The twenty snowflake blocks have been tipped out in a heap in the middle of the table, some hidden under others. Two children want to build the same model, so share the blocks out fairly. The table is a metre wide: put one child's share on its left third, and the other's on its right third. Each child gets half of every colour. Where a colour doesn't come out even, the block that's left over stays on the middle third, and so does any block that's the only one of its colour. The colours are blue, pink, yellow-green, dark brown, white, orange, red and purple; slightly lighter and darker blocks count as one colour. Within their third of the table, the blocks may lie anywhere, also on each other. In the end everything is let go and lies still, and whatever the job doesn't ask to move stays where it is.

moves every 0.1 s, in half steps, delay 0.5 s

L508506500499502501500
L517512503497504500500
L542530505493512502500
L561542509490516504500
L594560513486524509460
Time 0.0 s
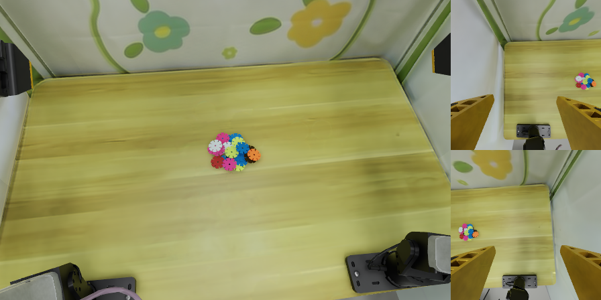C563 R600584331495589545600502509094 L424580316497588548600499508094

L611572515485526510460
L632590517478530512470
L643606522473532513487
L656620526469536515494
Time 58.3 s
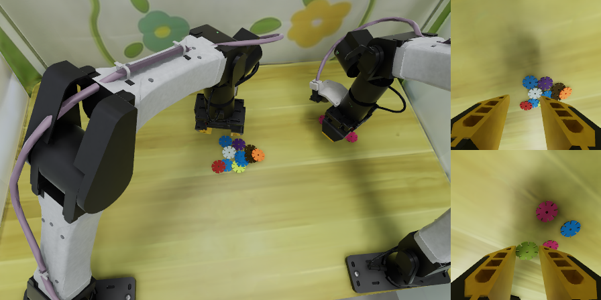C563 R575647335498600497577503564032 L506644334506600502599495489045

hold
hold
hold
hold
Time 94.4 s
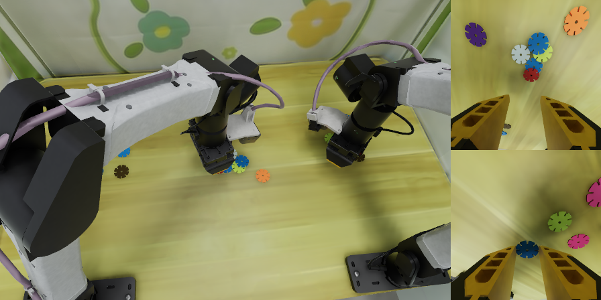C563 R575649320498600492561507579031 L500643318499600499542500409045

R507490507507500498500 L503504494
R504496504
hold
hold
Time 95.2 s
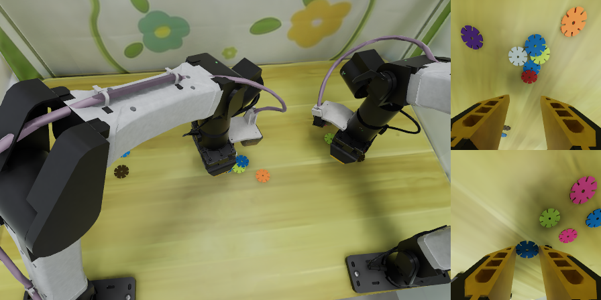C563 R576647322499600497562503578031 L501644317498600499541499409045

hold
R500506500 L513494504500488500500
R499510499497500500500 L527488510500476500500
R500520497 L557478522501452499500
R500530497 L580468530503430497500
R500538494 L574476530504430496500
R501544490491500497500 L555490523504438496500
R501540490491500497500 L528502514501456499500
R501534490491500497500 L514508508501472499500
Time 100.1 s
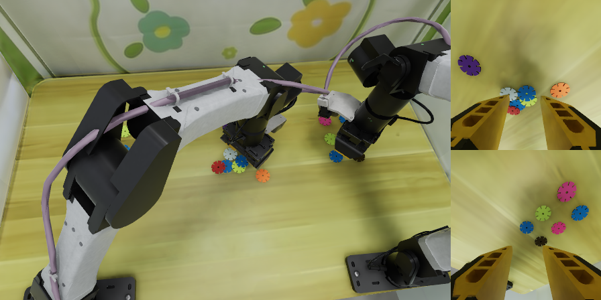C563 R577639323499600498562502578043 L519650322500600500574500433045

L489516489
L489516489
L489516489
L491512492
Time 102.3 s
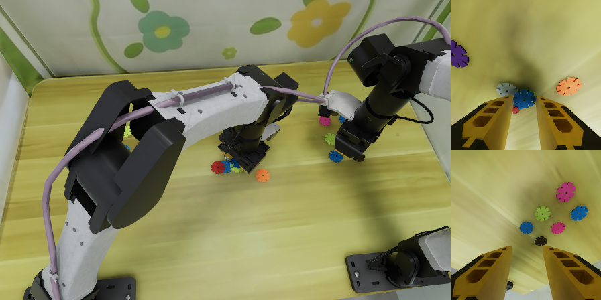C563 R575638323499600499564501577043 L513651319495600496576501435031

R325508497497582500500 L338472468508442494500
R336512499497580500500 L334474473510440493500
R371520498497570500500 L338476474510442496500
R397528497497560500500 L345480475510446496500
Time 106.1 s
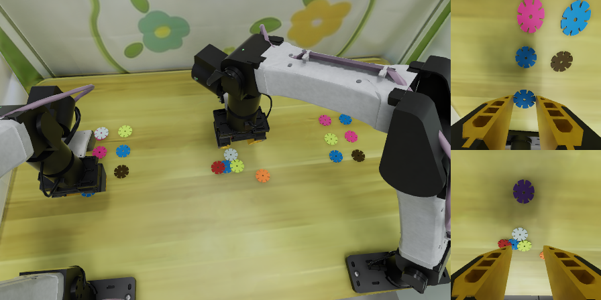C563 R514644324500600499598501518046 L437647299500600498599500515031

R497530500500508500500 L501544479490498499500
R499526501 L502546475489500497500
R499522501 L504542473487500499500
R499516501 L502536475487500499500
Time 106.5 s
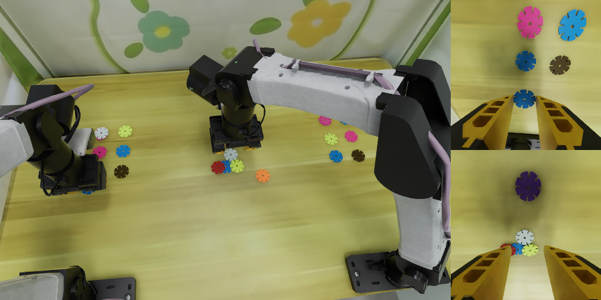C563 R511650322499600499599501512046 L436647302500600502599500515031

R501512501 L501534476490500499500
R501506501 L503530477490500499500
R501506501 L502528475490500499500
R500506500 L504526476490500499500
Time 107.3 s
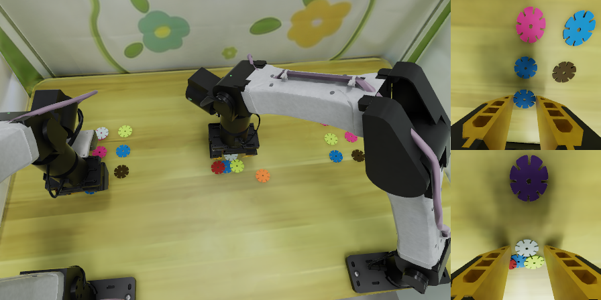C563 R510655322499600499600501509046 L436651302500600503599500515031

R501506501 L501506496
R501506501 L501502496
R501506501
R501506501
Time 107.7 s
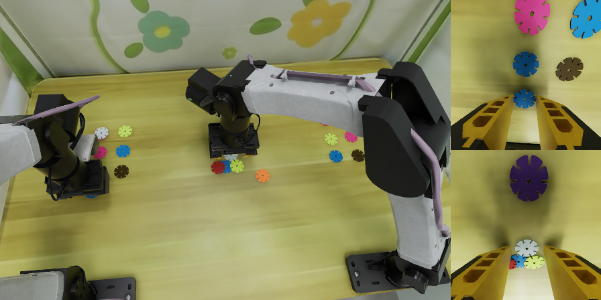C563 R510655322499600499600501509046 L436653300500600499599500515031

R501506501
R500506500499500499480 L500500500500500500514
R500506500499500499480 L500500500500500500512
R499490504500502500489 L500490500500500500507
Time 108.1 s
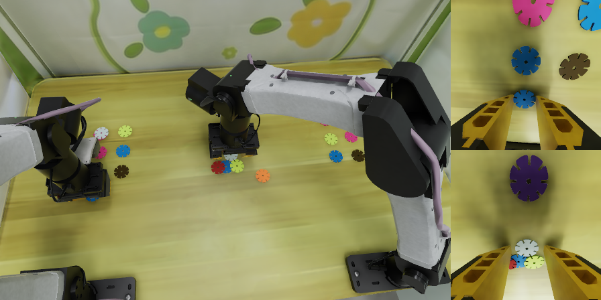C563 R510655322499600499600501509046 L436654299500600498599500515031

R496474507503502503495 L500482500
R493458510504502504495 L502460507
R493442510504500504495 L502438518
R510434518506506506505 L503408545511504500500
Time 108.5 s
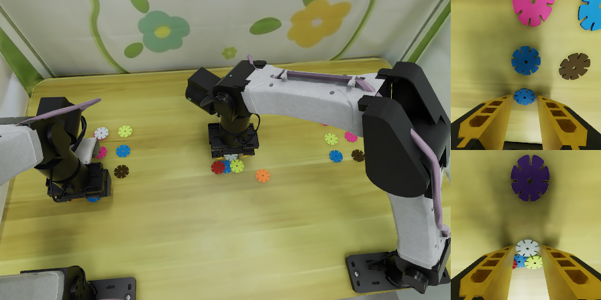C563 R510655322499600499600501509032 L436654299500600498599500515043

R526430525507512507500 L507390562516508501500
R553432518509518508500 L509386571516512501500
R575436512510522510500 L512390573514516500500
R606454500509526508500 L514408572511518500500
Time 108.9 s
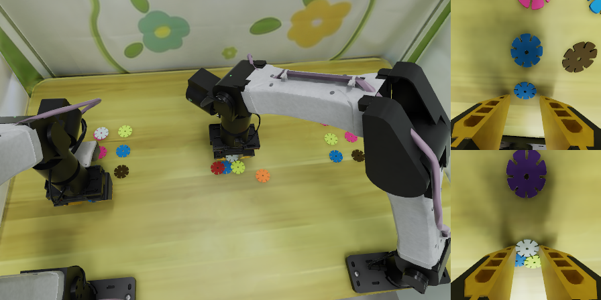C563 R512654321502600497600499508032 L437651296500600492599501515043

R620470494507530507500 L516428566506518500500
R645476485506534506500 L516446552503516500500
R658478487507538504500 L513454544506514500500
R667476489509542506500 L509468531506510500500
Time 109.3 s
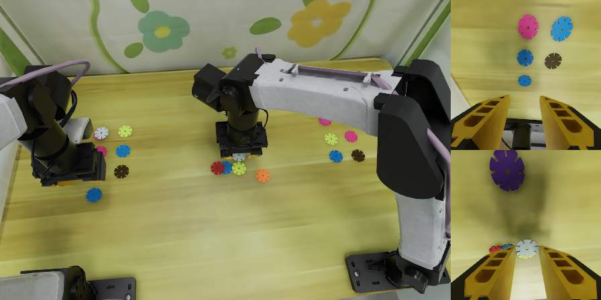C563 R519649320502600496600498503032 L437635305500600496599500513043

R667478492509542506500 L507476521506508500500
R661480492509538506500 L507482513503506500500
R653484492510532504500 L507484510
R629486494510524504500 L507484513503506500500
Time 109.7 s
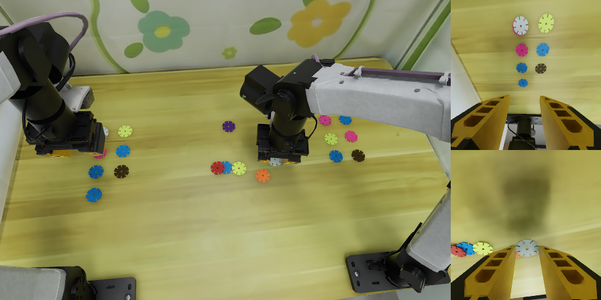C563 R542649315502600495599497486032 L439626313500600496600500506043

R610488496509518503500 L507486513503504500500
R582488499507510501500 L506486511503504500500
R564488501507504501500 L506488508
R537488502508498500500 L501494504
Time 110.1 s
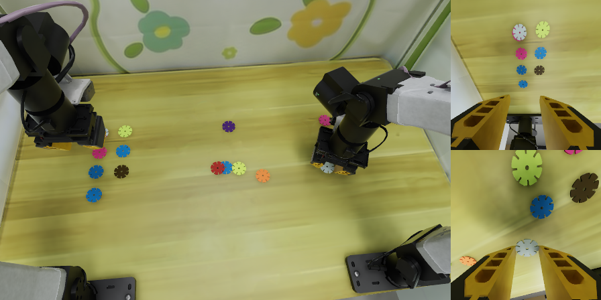C563 R570648313500600495591498460032 L439625314500600497600500505043

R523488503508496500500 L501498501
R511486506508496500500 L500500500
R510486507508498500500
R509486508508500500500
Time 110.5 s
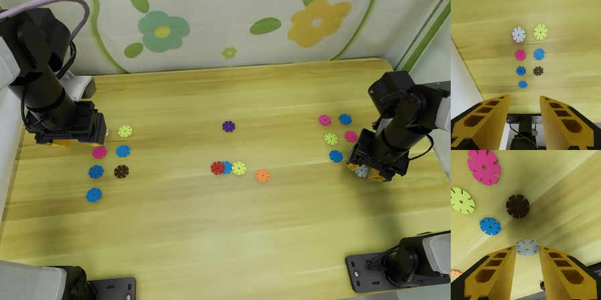C563 R584648311499600496586499449032 L439624315500600498600500504043

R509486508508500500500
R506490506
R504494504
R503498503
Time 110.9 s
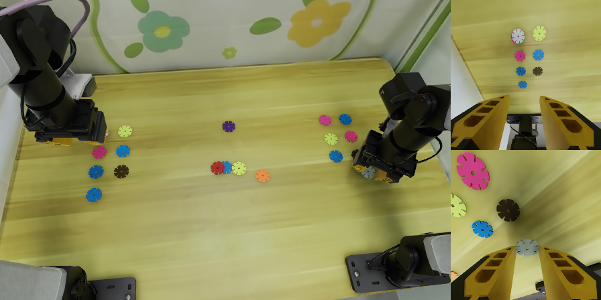C563 R587648311498600496587500450032 L440623315500600498600500503043

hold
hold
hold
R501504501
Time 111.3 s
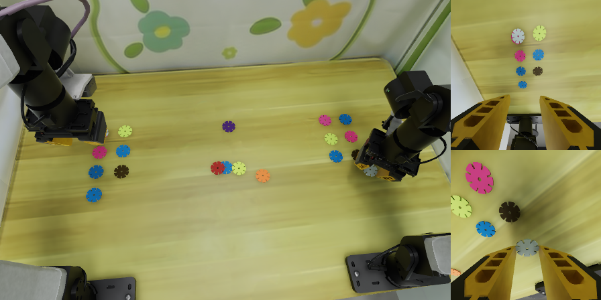C563 R587647312498600500587502450032 L440623315500600498600500503043

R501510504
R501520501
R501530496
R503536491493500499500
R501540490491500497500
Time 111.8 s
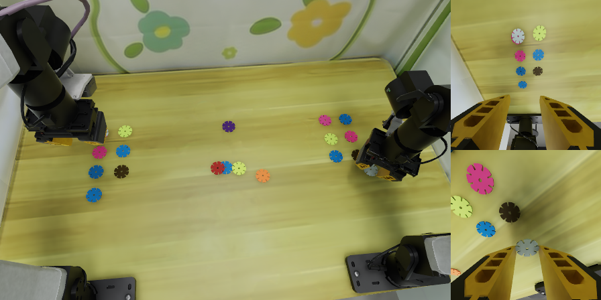C563 R588647312498600500587502450032 L440623315500600498600500503043

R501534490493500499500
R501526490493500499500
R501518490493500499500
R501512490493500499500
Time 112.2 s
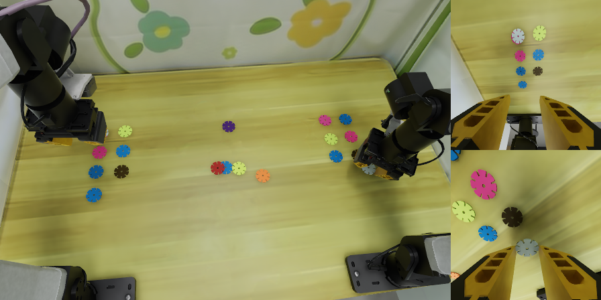C563 R588649313498600503587504450032 L440623315500600498600500503043

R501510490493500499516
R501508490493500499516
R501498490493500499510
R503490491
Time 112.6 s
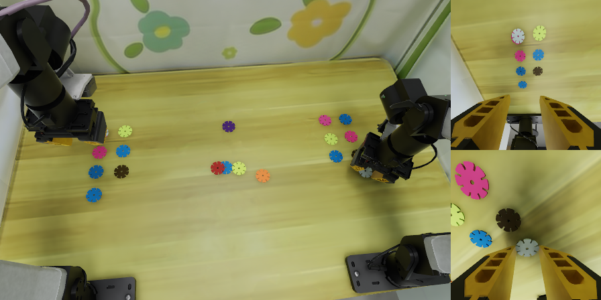C563 R588653313498600503587503450032 L440623315500600498600500503043

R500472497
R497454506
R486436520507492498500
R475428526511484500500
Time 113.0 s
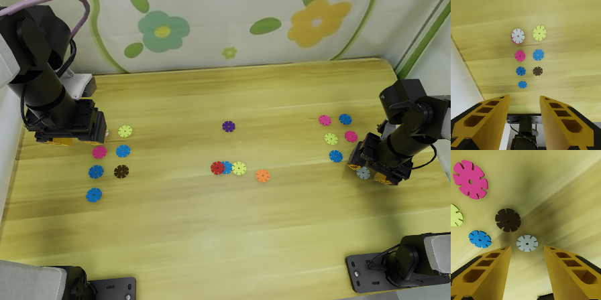C563 R588653313498600502587503450047 L440623315500600498600500503043

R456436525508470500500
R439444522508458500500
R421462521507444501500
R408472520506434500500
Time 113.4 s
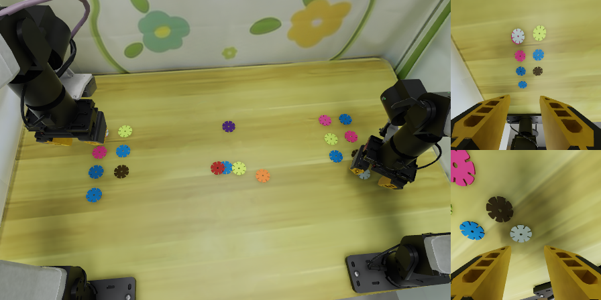C563 R588648309498600497587500450047 L440623315500600498600500503043

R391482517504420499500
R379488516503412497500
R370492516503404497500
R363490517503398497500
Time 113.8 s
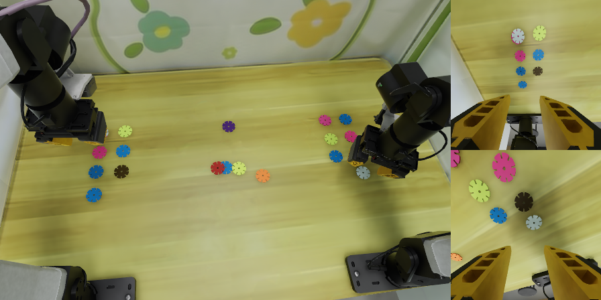C563 R580640311498600500595502468047 L440623315500600498600500503043

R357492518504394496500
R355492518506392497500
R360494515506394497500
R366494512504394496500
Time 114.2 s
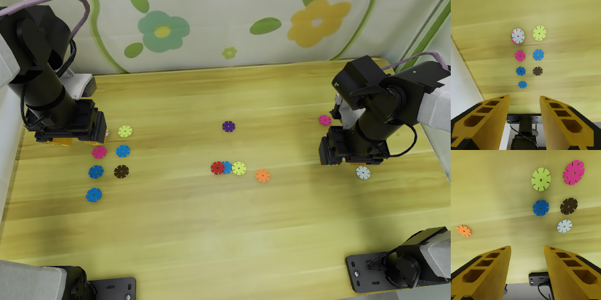C563 R562638312498600501599502514047 L440623315500600498600500503043

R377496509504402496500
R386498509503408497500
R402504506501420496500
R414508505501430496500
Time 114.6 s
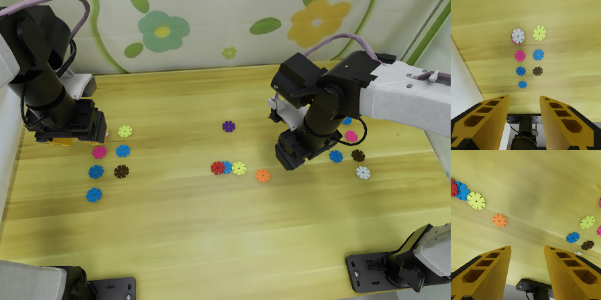C563 R540637314497600502577501564047 L440623315500600498600500503043

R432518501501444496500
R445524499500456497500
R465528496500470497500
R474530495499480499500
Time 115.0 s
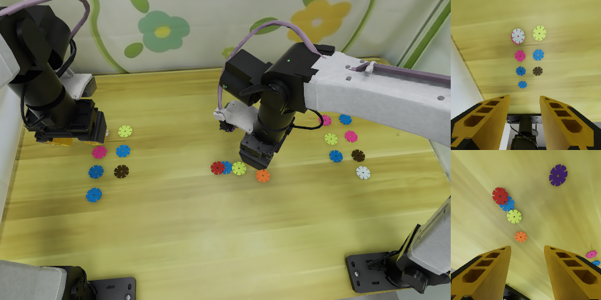C563 R523636317496600503540499592047 L440623315500600498600500503043

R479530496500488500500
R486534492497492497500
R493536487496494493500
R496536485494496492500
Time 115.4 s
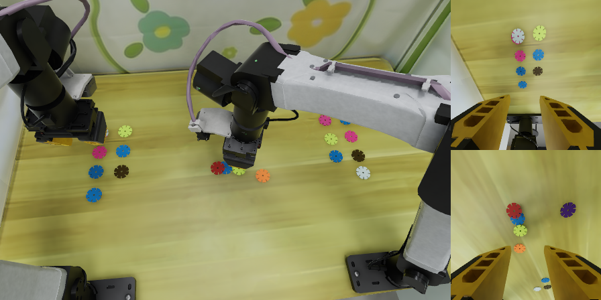C563 R517639318497600502518499598047 L440623315500600498600500503043

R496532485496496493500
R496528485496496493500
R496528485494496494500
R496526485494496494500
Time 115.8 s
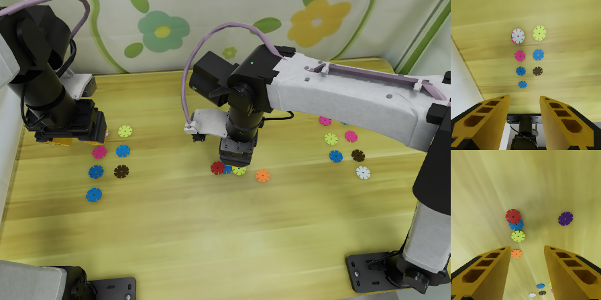C563 R515640319494600504515497599047 L440623315500600498600500503043

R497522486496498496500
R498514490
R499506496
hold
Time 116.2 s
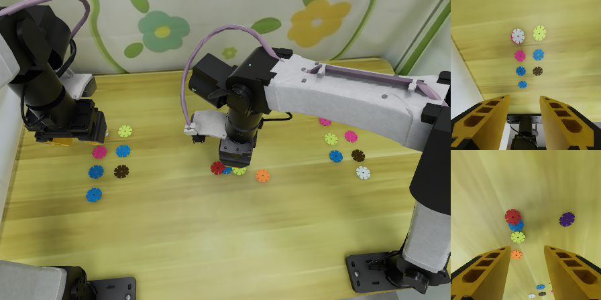C563 R515641319495600504514497599047 L440623315500600498600500503043

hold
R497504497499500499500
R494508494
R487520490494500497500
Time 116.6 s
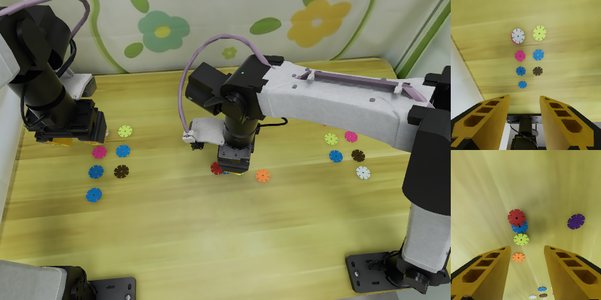C563 R514644317497600502513498599047 L440623315500600498600500503043

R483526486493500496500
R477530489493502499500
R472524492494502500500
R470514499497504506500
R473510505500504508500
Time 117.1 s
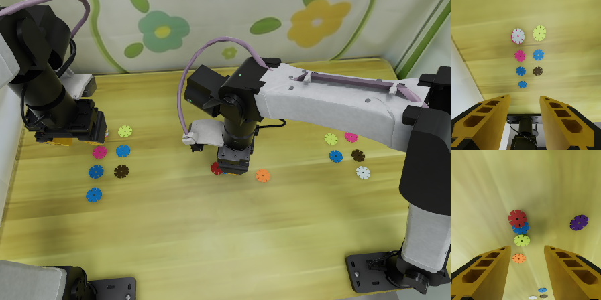C563 R514646317499600501512499599047 L440623315500600498600500503043

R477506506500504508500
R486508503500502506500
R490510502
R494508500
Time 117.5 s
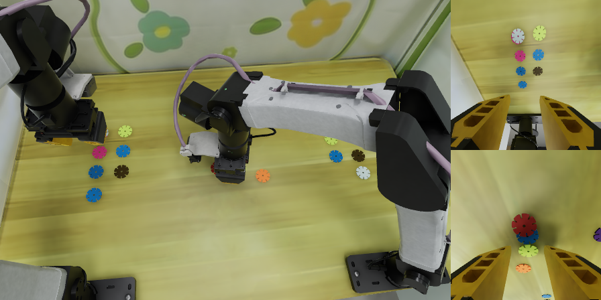C563 R514653314505600497511503599047 L440623315500600498600500503043

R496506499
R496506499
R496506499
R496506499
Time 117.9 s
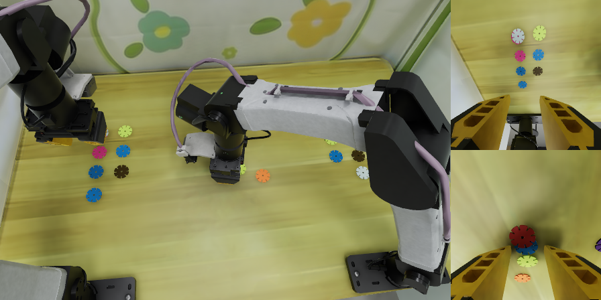C563 R511655315502600498512502599047 L440623315500600498600500503043

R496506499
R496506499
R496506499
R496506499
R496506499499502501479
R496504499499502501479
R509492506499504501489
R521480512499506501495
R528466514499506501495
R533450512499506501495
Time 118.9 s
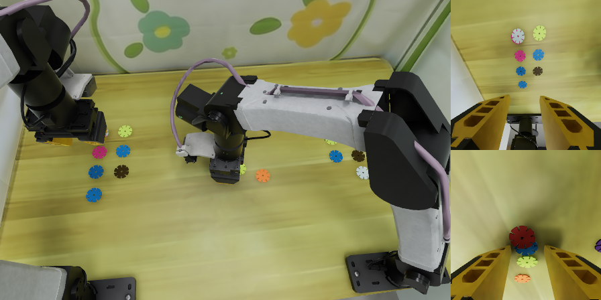C563 R511655315501600498512502599037 L440623315500600498600500503043

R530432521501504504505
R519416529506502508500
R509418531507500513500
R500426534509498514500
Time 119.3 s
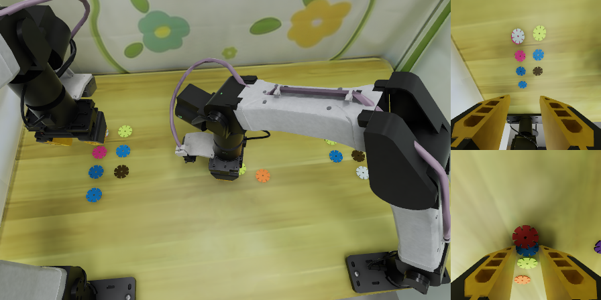C563 R511655315501600498512502599032 L440623315500600498600500503043

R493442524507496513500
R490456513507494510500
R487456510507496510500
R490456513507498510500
